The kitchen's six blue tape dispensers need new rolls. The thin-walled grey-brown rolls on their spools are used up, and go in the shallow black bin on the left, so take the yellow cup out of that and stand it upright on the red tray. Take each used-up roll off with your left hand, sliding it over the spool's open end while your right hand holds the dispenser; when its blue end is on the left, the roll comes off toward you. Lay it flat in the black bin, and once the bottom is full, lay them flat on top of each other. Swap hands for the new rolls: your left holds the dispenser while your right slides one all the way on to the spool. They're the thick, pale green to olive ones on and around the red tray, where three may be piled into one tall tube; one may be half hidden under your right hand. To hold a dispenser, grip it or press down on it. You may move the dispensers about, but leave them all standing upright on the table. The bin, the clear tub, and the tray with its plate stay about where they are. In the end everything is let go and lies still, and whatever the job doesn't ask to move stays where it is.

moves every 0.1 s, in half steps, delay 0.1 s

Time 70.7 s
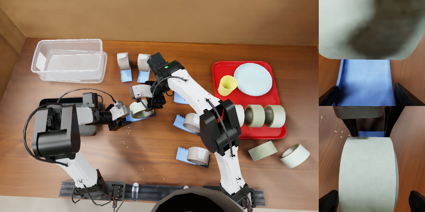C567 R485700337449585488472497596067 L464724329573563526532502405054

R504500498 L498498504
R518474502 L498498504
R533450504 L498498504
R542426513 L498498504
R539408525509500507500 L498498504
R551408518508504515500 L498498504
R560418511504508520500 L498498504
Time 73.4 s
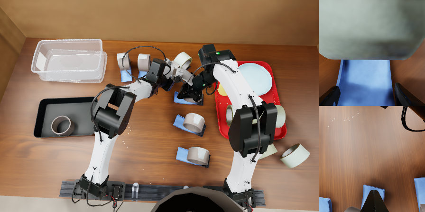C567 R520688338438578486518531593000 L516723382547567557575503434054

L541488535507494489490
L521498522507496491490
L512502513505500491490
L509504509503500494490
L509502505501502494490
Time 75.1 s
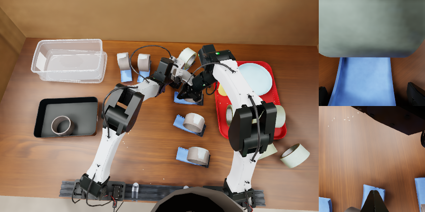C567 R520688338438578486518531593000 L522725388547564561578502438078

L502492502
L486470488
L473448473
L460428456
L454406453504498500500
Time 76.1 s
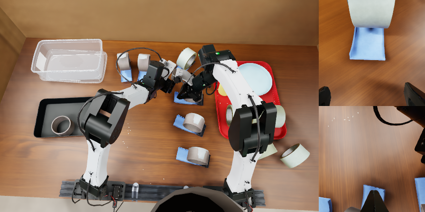C567 R520688338438578486518531593000 L509712374544564563582500443073

L351482468502432502500
L359476471504434502500
L366472474506436499500
L391476485506448499500
L415484494506458501500
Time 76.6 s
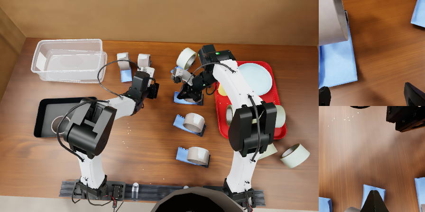C567 R520688338438578486518531593000 L486713367519565574597500475073

L449490508506474501500
L469494514504484502500
L479494511502490502500
L481496508502490502500
L483496508502492502500
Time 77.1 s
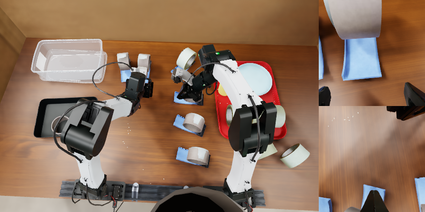C567 R520688338438578486518531593000 L480713368511564576599500485073

L483494506502492504500
L483494506502492504500
L485494506502492504500
L487494506502492502500
L491494505
L494496503
L496498500
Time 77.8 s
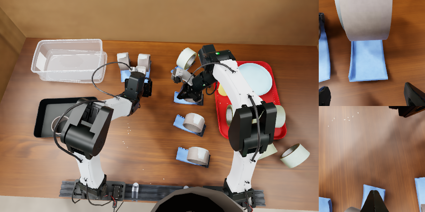C567 R520688338438578486518531593000 L478712369508563577599501489073

hold
hold
hold
L507530509
L511560521502500498500
L510572535
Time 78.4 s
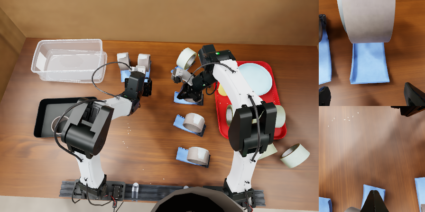C567 R520688338438578486518531593000 L479714371507562578599501490073

L504566536
L504534536
L506512532
L508506517
L507506505
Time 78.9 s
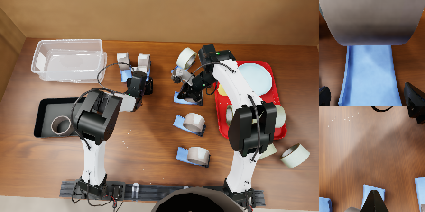C567 R520688338438578486518531593000 L479723377506563578600501492073

L506508501
L508506501
L508506501
L508506501
L506506499
L506504499
L504502500500502500460
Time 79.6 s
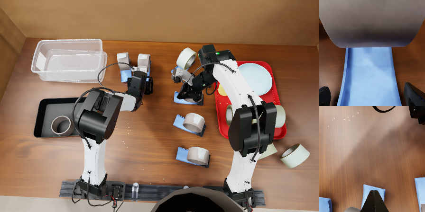C567 R520688338438578486518531593000 L479724378506563578600501491073

L504502500500502500460
L502500500500502500460
L502500500500500500460
L502500500500500500460
L502476500
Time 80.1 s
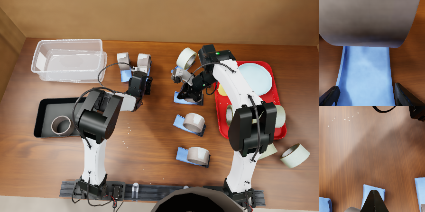C567 R520688338438578486518531593000 L479724378507563578600501491054

L502454500
L502450500
L502448498
L502452502506500497490
L502452504506500497490
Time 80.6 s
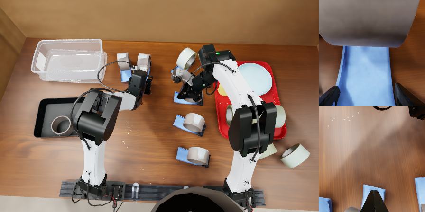C567 R520688338438578486518531593000 L479723377506565576600502490054

L503454506508500497490
L503454506508500497490
L503454506508500497490
L503454508508500497490
L503458508508500497490
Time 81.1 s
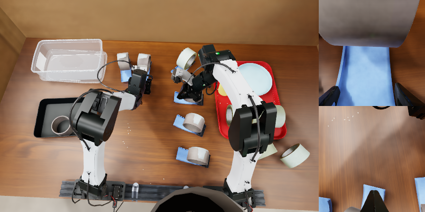C567 R520688338438578486518531593000 L479722377507566575599501490054

L501470506506498499490
L498488502
hold
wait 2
L501498472500522500490
L499496442500544502490
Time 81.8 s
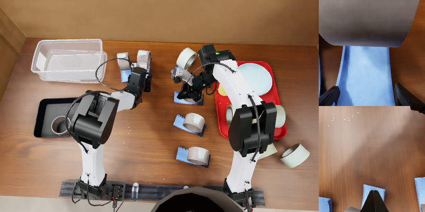C567 R520688338438578486518531593000 L479717377508563577599501489054

L500498415500562502490
L503502407498572502490
L508508404498578502490
L512510402498580502490
L510510402500580502490
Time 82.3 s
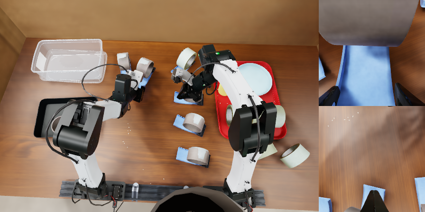C567 R520688338438578486518531593000 L476715364532563570590501457054

L506512401500580500490
L500512401500582498490
L496512402502582498490
L493508406507582495490
L489504413511582491490
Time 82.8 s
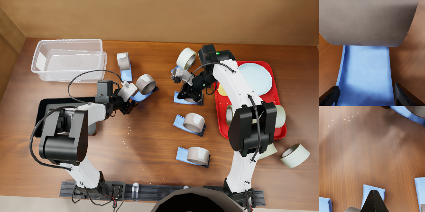C567 R520688338438578486518531593000 L470718346556569546565498424054

L487496425517580488490
L487492441523578487490
L495506456523566487490
L500522464518554486490
L508532479514534486490
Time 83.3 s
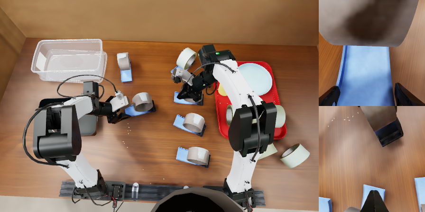C567 R520688338438578486518531593000 L464718333570569518528497404054

L511538489510518487490
L515534490502508486490
L516532484494504485490
L515526478490502485490
L515522476490502485490
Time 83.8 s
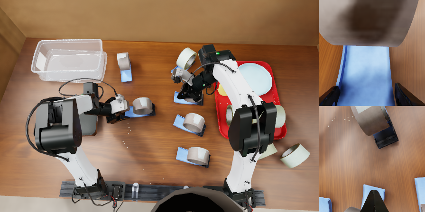C567 R520688338438578486518531593000 L463722334572567517518505402054

L513522476490502487490
L513522476490502487490
L513522476488502487490
L513522474488502487490
L511518476491500489525
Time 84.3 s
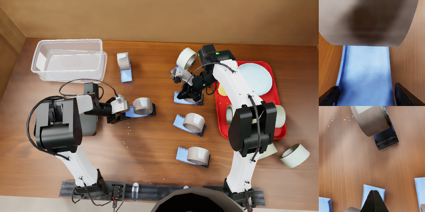C567 R520688338438578486518531593000 L464722333574566516517504402054

L506512481493500495525
L503508490496500497520
L500504496
hold
hold
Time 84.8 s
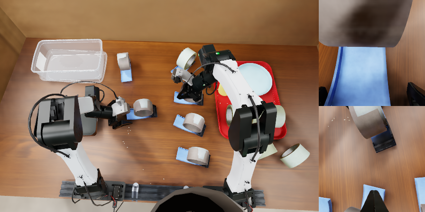C567 R520688338438578486518531593000 L465724331576563513517500401078

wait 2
L479478496
L461456493
L450438504508500503500
L448424522521502506500
L461420525526504515500
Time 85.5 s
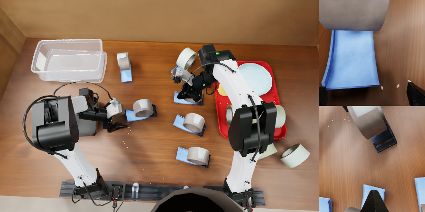C567 R520688338438578486518531593000 L460721326577563509519491402078

L470422520525504521500
L499412508523494543500
L519402504524482564500
L545404490513450561500
L552420484504416548500
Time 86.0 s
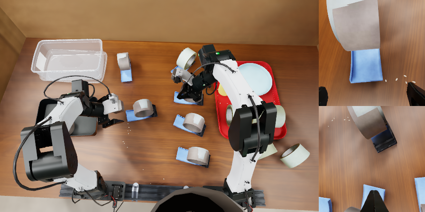C567 R520688338438578486518531593000 L460702327564574522519512403078

L542450483496390521515
L529462490500376502515
R482512498488522497500 L514470502506372487507
R466524498475542495500 L509470511513372478500
R450542490457564495500 L500470518521374471500
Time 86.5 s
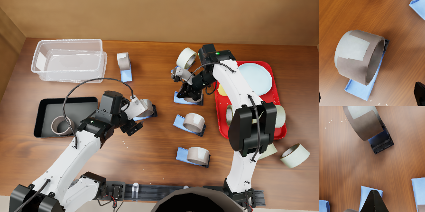C567 R519689340438578489523531592000 L477692322537577552561522424092

R441548479445578497500 L497468523528376466500
R443552481442570505500 L489470526536378465500
R449556482443560513500 L487472528542382465500
R456552483456538517500 L479486525544394466500
R459558477462520517500 L477486525548404468500
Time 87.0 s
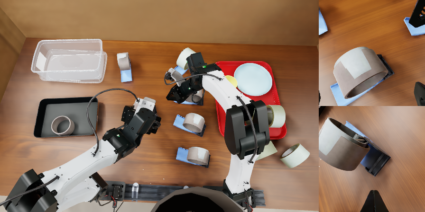C567 R508700342433574497552550569000 L486691323510563577596514476092

R464552470471506512500 L473496523545422474500
R470542467480502504500 L472508521540438481500
R480526472488500503500 L468506516529460488500
R487520475490500501500 L467504510518476498500
R495518476490500501500 L475492507512484501500
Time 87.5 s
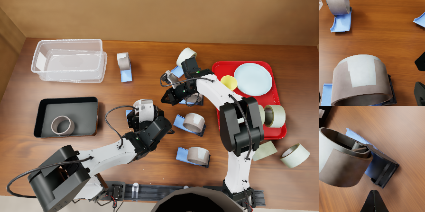C567 R503705341429571495554558561000 L486696327489548587599502512092

R495518478490498501500 L482488504510488503500
R495516478492498501500 L482484504510488501500
R496516480492498503500 L482482504510488501500
R496514482492498501500 L482482504510490501500
R495510489 L482482504510490501500
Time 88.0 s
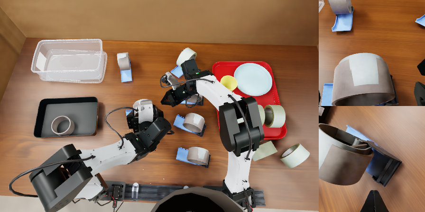C567 R503706339429570493554560560000 L485697327488548587599502513092

R497506494 L484484504508490501500
R500506496 L490486503506492501500
R502504498 L494488503506496499500
L498490502
L502494502
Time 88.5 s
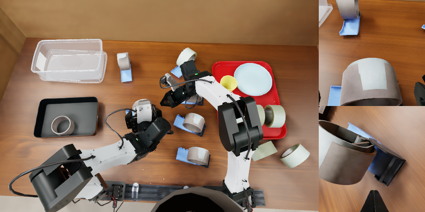C567 R502707338429570491553561559000 L483696328483544588598503517092

hold
hold
hold
hold
hold
hold
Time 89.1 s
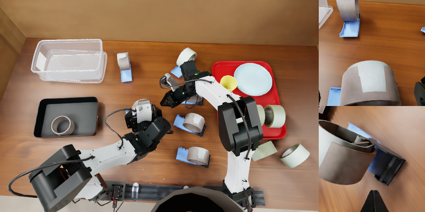C567 R503707338429570491553561559000 L483695328483543589598502518092

hold
L502520502498496498500
L505540505498494496500
R477526497500498500500 L501554510498494498500
R457552493500496500500 L495562511496494500500
R446566488 L489560509496496502500
R452566484496494498500 L491560509497498504500
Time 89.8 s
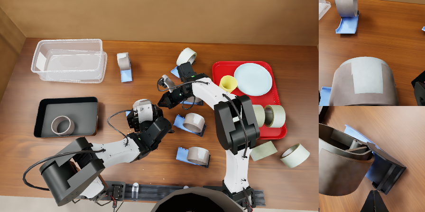C567 R498712338428569491551561561000 L484700330483543589598498520092

R475554493 L493560507495500507500
R492546503 L493562505493502507500
R501536506 L494552503493502507500
R502532504 L496544500491504507500
R502524504 L500532500493504505500
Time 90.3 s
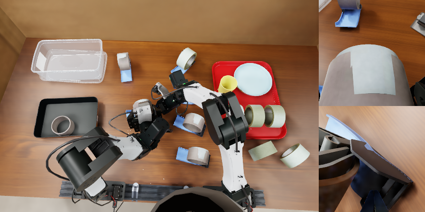C567 R494723336429569488550562560000 L483708333481542589598498522092

R500518504 L502526498493504505500
R503514506 L502524496493502505500
R504514503 L502522496492502503500
R504514503 L502522496492502503500
R504514503 L502520496494502503500
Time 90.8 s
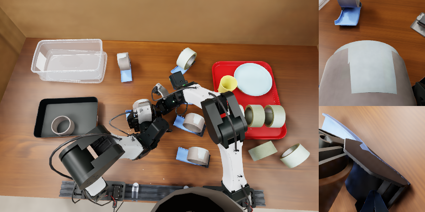C567 R494724336428569488549562561000 L483710333481542589598499521092

R504514503 L504516498
R504514503 L504508500
R506514503 L504504500
R506514503 L502500502
R506514501
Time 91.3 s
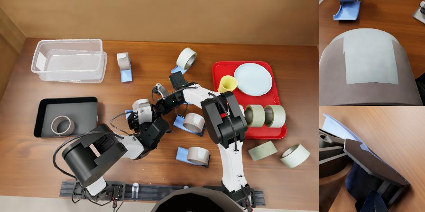C567 R493724336428568488549563561000 L483712332481544588598501521092

R506514501
R506514501501502494500
R506512501501502494500 L502498502500500500460
R508512501 L502498502500500500460
R508512501 L502498502500500498460
R506512501 L502496502502500498460
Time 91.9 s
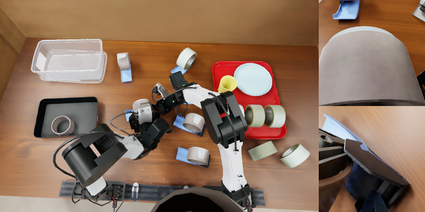C567 R493724336427568488548563561000 L483712332481544588598501520080

R506512501 L502496502502500498460
R508512501 L502498502500500500460
R508512501 L508490481
R506512501 L513484460
R506512499 L517482438
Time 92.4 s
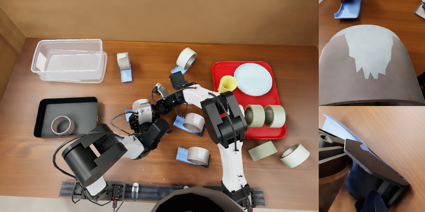C567 R493724336427568488548563561000 L483712331480545587598504521080

R508512501 L519482427505500493490
R508512499 L514474434507500491490
R508512499499502494500 L509466440507500489490
R508512499499502494500 L495448446499504492490
R508512499499502494500 L486434449493508495490
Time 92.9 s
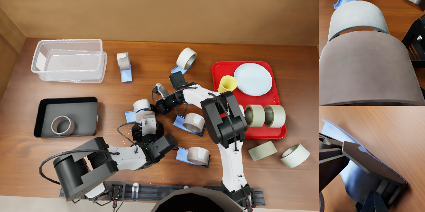C567 R493724337427567488548563561000 L486710318482548586598507517080

R500488502500500498500 L466428454481514496490
R494464503498498500500 L452434453466520498490
R497446506 L420442473446516505490
R495426513 L397446496435512510490
R507398521511500505500 L390458525429504511490
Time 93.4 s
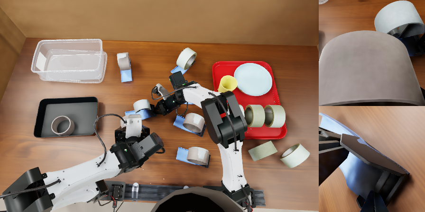C567 R495725335430570485551564557000 L470696309480567572598517512080

R517370526515500508500 L392470541427502509490
R531342537523504505500 L396484553426506505490
R538326550531506502500 L394490559427510499490
R569324550533514490500 L393490561432516488490
R596332543530522478500 L391486564437518479490
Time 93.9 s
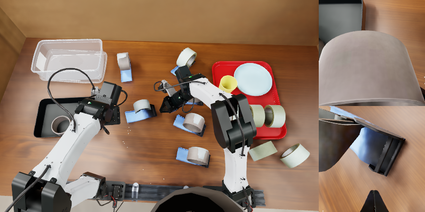C567 R503713333437576484560561552000 L441690318469592525595528515080

R623352531525528471500 L389488564446522470490
R636370522520532467500 L389492564451524466490
R644390509514534466540 L400506558459524463490
R646400504512534464540 L412520553465524462490
R646404504514534464540 L443542541472520465490
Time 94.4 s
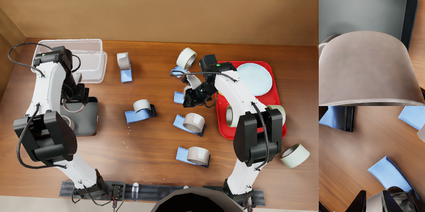C567 R531697332457590493583542537028 L414688330486598485599514505080

R648404504516534464533 L464558533477516473490
R649406500517536462523 L490566517483514480490
R651408498517536460508 L503566510490510487490
R645416496516534462500 L504548503499506492490
R641422497516532462500 L507536495500504496490
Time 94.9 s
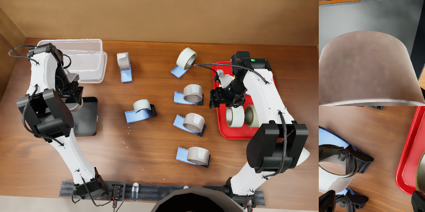C567 R563689328483598495597517515071 L407699335498596472600502498080

R617442498514526470500 L509524489497504494490
R593458501515522476500 L507514491497502494490
R553476504514514486500 L505508493
R525494505515508492500 L505506495
R504500503514504498500 L505506495
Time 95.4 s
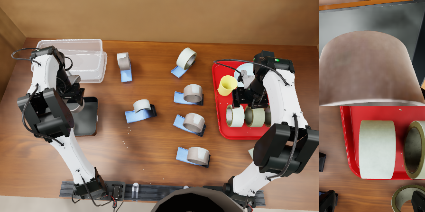C567 R583688327501600495600499500072 L407702335498596472600501497080

R496492500512502503500 L505506495
R495476505515502504500 L505506493
R495468507515502504500 L503506496
R495464507515502504500
R495464507515502504500
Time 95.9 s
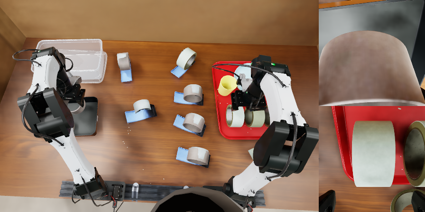C567 R583693326502600494600498500072 L408703334500596471600499496080

R495464507515502504500
R495464507515502504500
R495466507514502502500
R493474507510500503500
R493486507506500503500
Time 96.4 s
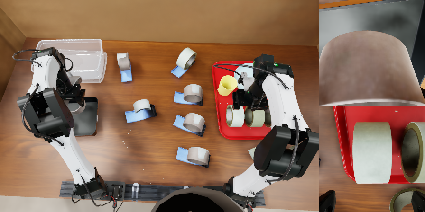C567 R584689326502600499600498499072 L408703334500596471600499496080

R495496507
R497496506
R498496504
R500496504
R500496504
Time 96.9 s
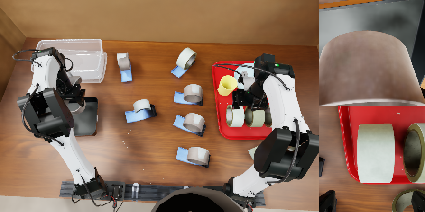C567 R583689326501600500600499499072 L408703334500596471600499496080

R500496504
R500496504
R500498504
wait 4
R502524502 L496520497
R506548501500496500500 L491542495
R503562490494496501500 L489548491
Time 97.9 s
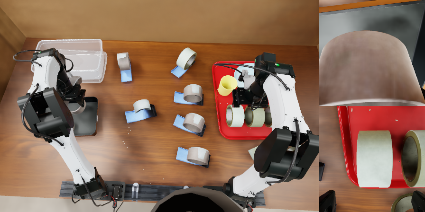C567 R583689329501600505600499499072 L407705335500596472600499497080

R501568474486496502500 L489542493
R499562476488498501500 L481540494
R499564476488498501500 L473542493
R499560474486498502500 L475540491492504499490
R499554474484498502500 L481540490492504499490
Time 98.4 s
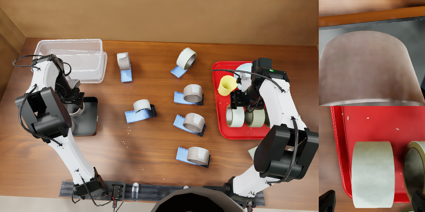C567 R584696330502600507600498499072 L404711334500597474600499498080

R499544474484498502500 L491530493492504499490
R499542474484498502500 L497522492492504499490
R499540474484498502500 L497520492492502501490
R499540474486498502500 L497518494494502501490
R499538474486498502500 L497518492494502501490
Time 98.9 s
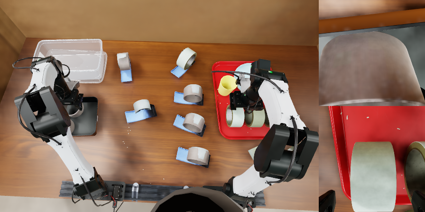C567 R583698330502600507600498499072 L402713334500597474600499497080

R499538474484496502500 L497518492492502501490
R500528480488498501500 L497516494494502501490
R502518486492498501500 L498510496
R503506492
R502502496
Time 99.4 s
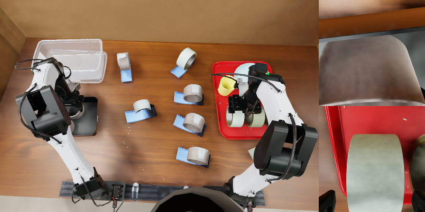C567 R583702327501600502600499499072 L402716333500596471600499497080

hold
hold
R500502498498500500460 L500498502500500500514
R500500498498500500460 L500498502500500500514
R500500500500500500460 L500498502500500500512
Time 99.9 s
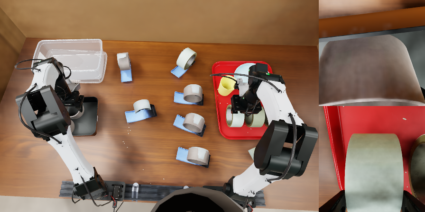C567 R583702327501600501600499500049 L402716333500596471600499496087

R500500502500500500460
R500500500500500500460
R500500500500500500460
R500470500 L500470502
R500438500 L500440502
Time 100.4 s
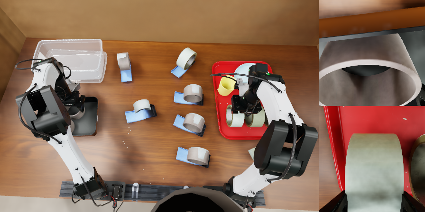C567 R583702327501600500600499500048 L402715333500596471600499496092

R497412508506496499490 L499418506
R495394529518494498490 L495410513508500503500
R466384520524478501490 L501402512514504502500
R437374512531464504490 L505392507520506500500
R394362505540438513490 L527394503537520491500
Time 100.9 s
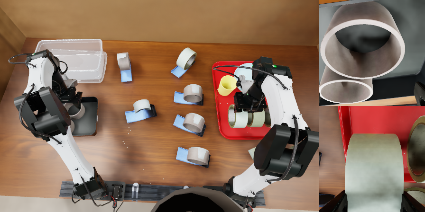C567 R581690324499600495600501504048 L402704332501595468600497496092

R363358503545422523490 L544400501552534484500
R347372499544410531490 L579428490555558469500
R338390494543406535490 L605458485549578460500
R333418488537402536490 L619488484543590456486
R329438483531400537490 L621500487541596457486
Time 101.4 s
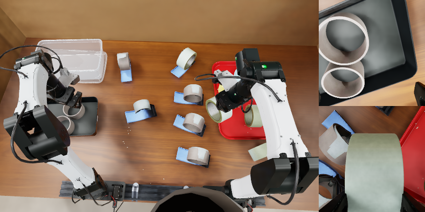C567 R556672322485598510584508554047 L410692330507600495594492467089

R326464477525400537490 L626500491546598460493
R326480477523402538490 L624496491550598462500
R326508475517404538490 L622498489554596461500
R329534468508406535490 L620500489557594459500
R337550465506410534490 L617514488556584451500
